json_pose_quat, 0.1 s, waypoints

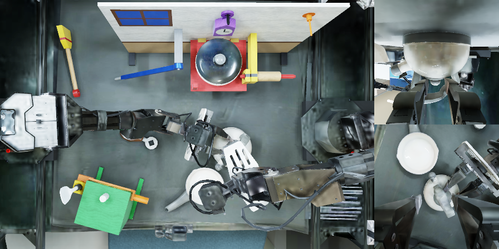R -94 -128 184, -1 17 -99, 91 42 6, 45. L -43 -135 80, -34 -92 -19, 94 -34 -1, 28. Camera 1 2 868, 2 -2 -100, 1 -100 2
{"right": {"position": [-0.094, -0.128, 0.184], "rotation": [0.050, -0.535, -0.841, -0.068], "gripper": 0.045}, "left": {"position": [-0.043, -0.135, 0.080], "rotation": [0.362, 0.629, 0.445, -0.524], "gripper": 0.028}}

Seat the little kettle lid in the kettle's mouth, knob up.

{"right": {"position": [-0.115, -0.107, 0.171], "rotation": [0.031, -0.520, -0.852, -0.052], "gripper": 0.046}, "left": {"position": [-0.037, -0.127, 0.088], "rotation": [0.370, 0.626, 0.444, -0.523]}}
